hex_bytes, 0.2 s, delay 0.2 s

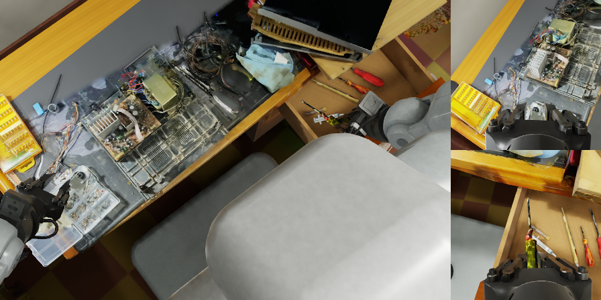R 277 1293 298, -26 94 21, 59 -2 81, 19. L -326 1064 132, 10 86 50, 90 13 -41, 31. Camera 1266, 0 98 18, 100 0 0

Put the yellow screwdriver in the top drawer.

81590BA3E7B3851780FFF800800800800800800A54
